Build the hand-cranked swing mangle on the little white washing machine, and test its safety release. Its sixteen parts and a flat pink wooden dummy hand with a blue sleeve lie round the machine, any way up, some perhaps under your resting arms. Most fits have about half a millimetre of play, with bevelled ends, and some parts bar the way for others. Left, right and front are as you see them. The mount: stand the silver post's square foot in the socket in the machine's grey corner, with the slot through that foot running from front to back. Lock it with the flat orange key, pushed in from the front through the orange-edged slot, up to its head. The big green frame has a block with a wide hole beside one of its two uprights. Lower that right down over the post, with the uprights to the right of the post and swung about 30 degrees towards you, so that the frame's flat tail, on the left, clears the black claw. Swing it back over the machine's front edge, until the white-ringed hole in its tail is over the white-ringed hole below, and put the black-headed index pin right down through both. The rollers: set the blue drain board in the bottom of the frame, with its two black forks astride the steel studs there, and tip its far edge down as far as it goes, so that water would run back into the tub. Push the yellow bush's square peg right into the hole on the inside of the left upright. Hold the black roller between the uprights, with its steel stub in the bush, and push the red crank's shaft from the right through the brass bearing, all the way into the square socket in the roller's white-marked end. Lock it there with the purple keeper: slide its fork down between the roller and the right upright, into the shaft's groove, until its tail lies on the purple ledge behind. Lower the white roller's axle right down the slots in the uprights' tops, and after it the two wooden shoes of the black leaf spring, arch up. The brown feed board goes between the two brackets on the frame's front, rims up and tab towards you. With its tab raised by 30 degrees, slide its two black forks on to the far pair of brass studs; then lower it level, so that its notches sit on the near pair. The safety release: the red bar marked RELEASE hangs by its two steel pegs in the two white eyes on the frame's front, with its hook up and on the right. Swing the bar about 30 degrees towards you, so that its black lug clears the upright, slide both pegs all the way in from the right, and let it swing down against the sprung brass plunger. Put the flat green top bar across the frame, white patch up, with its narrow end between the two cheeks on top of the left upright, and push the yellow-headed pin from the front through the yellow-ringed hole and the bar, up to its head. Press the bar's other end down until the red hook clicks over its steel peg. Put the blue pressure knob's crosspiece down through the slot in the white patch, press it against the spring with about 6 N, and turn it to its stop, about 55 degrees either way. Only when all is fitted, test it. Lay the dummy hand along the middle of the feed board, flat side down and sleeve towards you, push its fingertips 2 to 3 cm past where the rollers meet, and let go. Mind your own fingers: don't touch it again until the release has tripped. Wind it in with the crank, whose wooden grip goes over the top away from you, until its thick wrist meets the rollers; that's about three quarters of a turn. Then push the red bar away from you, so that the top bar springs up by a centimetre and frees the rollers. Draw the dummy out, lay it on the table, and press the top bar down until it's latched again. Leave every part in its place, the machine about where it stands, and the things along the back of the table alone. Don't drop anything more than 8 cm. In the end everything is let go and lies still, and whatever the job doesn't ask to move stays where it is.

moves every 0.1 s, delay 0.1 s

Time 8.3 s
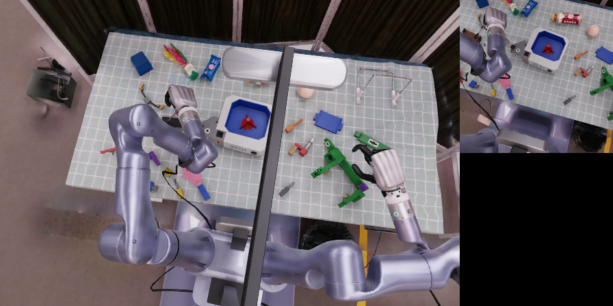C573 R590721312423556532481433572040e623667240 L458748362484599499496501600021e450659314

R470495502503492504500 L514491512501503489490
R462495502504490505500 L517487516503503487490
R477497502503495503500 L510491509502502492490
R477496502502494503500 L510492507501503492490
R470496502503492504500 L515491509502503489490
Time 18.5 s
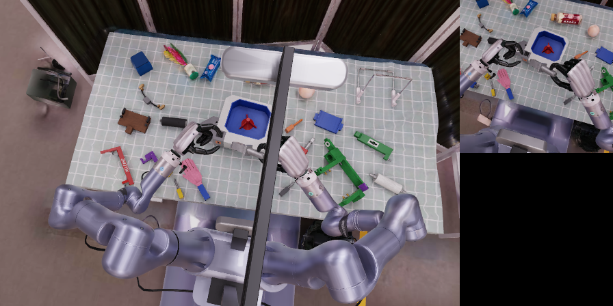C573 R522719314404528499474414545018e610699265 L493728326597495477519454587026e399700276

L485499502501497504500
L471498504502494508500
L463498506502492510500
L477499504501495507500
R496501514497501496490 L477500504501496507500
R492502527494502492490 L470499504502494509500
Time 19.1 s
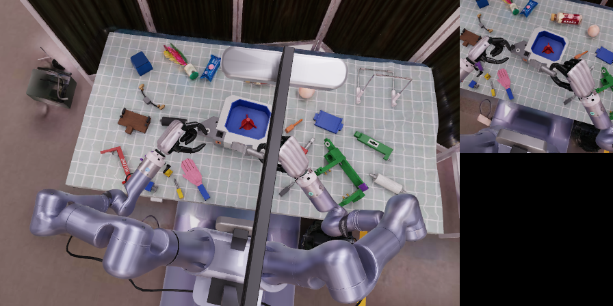C573 R522719315404529499474415546018e610698266 L481727328599507485517454587026e394692271

R490500532493503490490 L463499506502492510500
R493499519495501494490 L477498504501495506500
R492501518495501494490 L477498504501496506500
R490505525494502491490 L470498504502494509500
R489504528493502491490 L463498506502492510500
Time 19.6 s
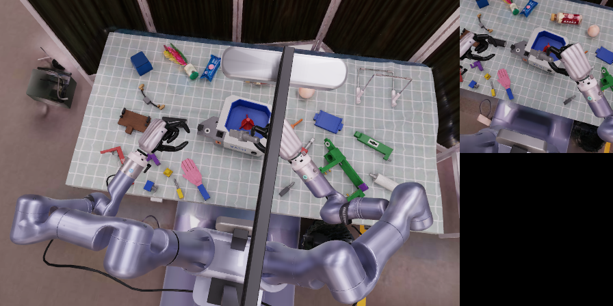C573 R518720328409542500465425555018e610690272 L467727329598522495515454588026e390682267

R493502517495501494490 L477498504501495506500
R492503515495501494490 L477498504502496507500
R489506520493502492490 L470497505502494509500
R487505524492502491490 L463497506503493510500
R491502514496501494490 L477498504502495506500
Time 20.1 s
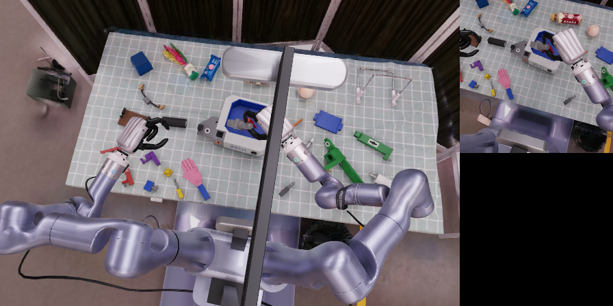C573 R514723339416555498457437565018e607682279 L452726331593536506512454588026e387672262

R491503512496501494490 L477498504502495506500
R489509516493502492490 L470497505502494509500
R486508518492502491490 L462497507502493511500
R490504511495501494490 L477498504501496506500
R490504509495501494490 L477498504502495506500
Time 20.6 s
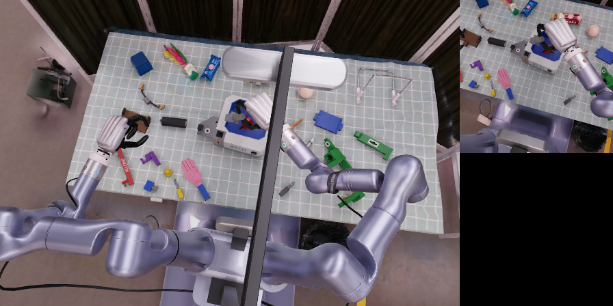C573 R509727347424565494452451573018e600675286 L438725333586548515511453588026e387665258

R489509511494502492490 L470498505502494509500
R485509512493502491490 L462497506502492511500
R489505508495501495490 L477497504502495506500
R489506505495501494490 L477497504502495506500
R489512506494502491490 L470497505502494509500
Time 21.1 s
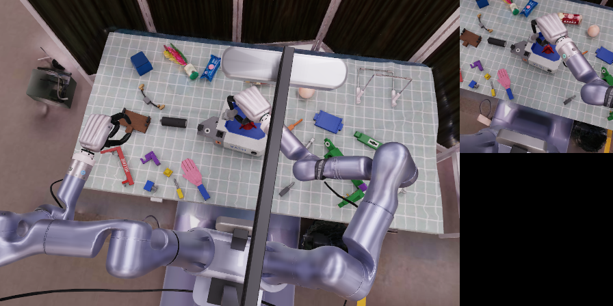C573 R504731351433573490449464579018e591667292 L424725335578558524508452587026e387661256

R485512506493502491490 L462497506502493511500
R490507503495501495490 L477498504502496506500
R489509500495501494490 L478498504502495506500
R488515499493502491490 L471497505502494508500
R484514497493502492490 L465497505502493509500
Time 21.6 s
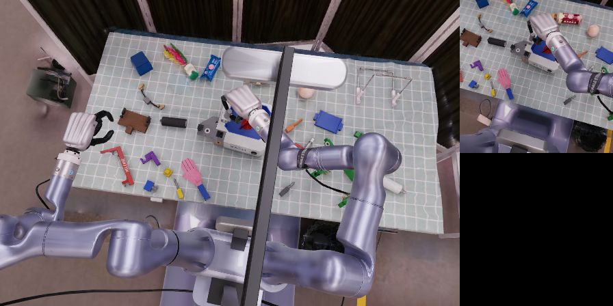C573 R500737353443581484449480584018e578660296 L410724337566567533507451587026e388658254

R488509498495501495490 L476498504502495507500
R491509497496501495490 L482498503501496506500
R493510496496501495490 L482497504501497505500
R491510494496500496490 L481498504501497505500
R493508496497501496490 L486499503501497504500
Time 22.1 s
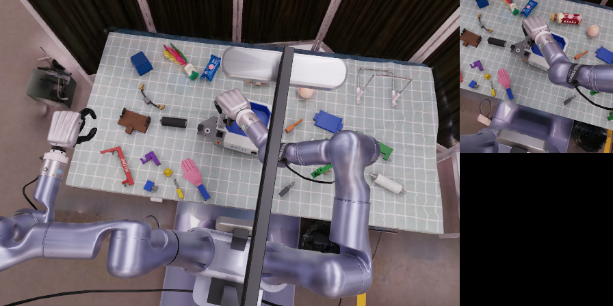C573 R495743352451585479450493586018e565655298 L399723338555573539506450586026e388657253

R495506497498501497490 L489499502501497503500
R495505497498500498490 L490499502501498503500
R496505498498500498490 L491499502501498503500
R496504497498500498490 L493499502
R496504497 L493499501501499501500
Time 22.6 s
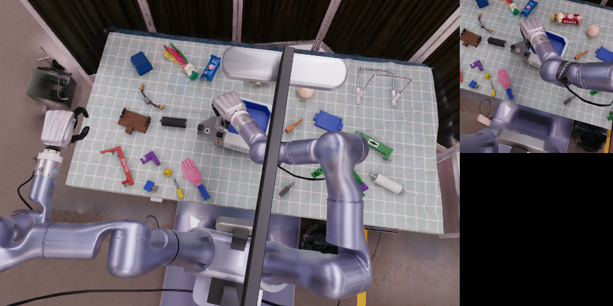C573 R493746351455586476451499587018e559654298 L393723339550576542505449586026e388657253

R496504498499500498490 L493499501501498502500
R497503498 L496499501e500498504
R497500499 L499499502e501498505
L500498502
L499498501
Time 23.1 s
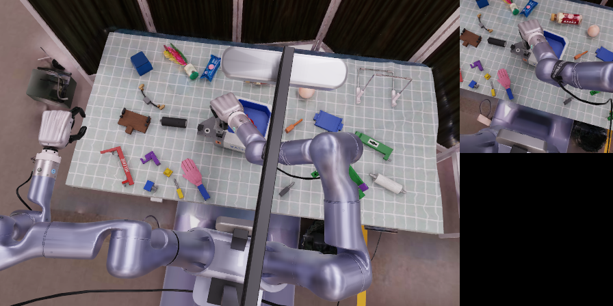C573 R492747350457587475451500587018e557654298 L391723339548576544505448586026e388657253

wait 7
R500503500
R501506499
R501508499499501500490
R501508500
R501507500
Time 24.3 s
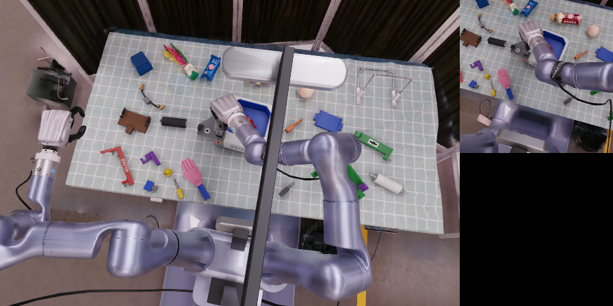C573 R492749350457587475451501587018e556655298 L391723339547576544505448585026e388657254

R501505500
R501505501
R501506501
R501506500
R501505500
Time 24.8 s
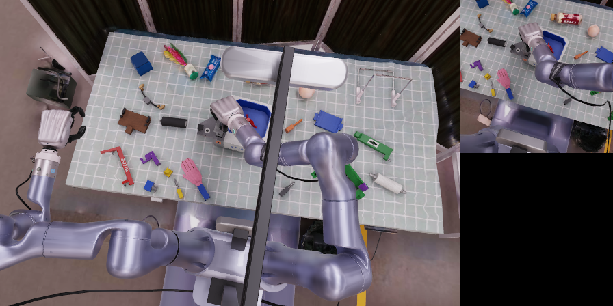C573 R492752350457587474451501587018e556658299 L391723339547576544505448585026e388657254

R500505501
R500506501
R501507500
R501505500
R501506500
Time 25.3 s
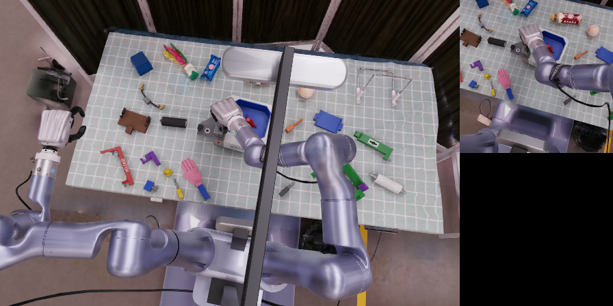C573 R492754350457586475451501587018e556660299 L391723339547576544505448585027e388657254

R501507501
R501507500
R501506500
R501507500
R500500500
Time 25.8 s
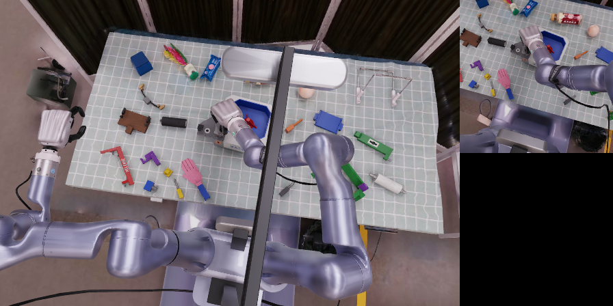C573 R492757350457586475452501587018e556662300 L391723339547576544505448585027e388657254

R500500500
hold
hold
hold
R500503500
R500506500
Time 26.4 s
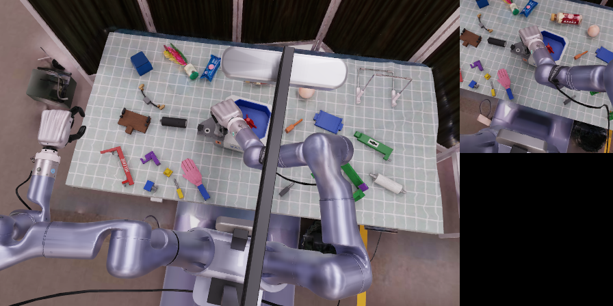C573 R492757350457586475452501588018e555663300 L391723339547576544505448585027e388657254

R500500500
R500500500
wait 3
R500503500
R500506500
R500500500
R500500500
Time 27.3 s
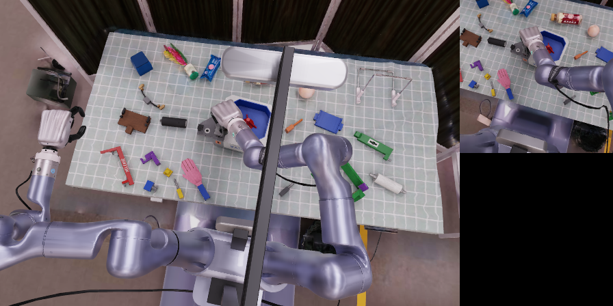C573 R492759350456586475452501588018e555664300 L391723339547576544505448585027e388657254

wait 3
R500503500
R500506500
R500500500
R500500500
hold
hold
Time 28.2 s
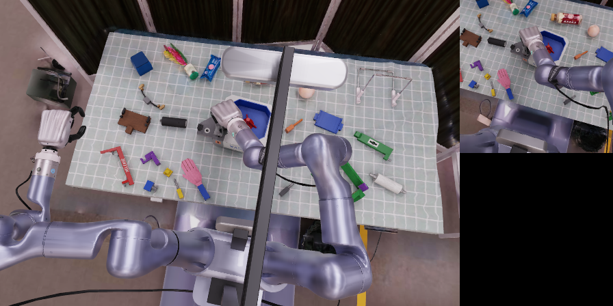C573 R492759350456586475452501588018e555665300 L391723339547576544505448585027e388657254

hold
R500503500
R501506500500500501490
R500500500
R500500500
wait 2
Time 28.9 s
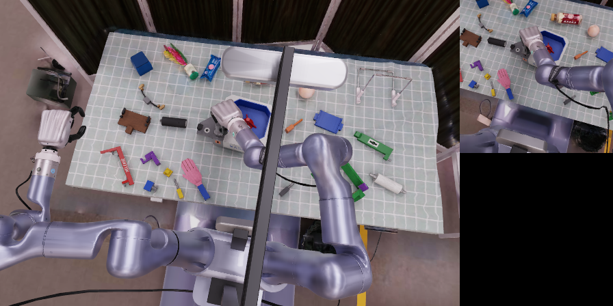C573 R492759350456586475451501587018e556665300 L391723339547576544505448585027e388657254

hold
R501498499500500501490
R502497498501500503490
R502497498
hold
hold
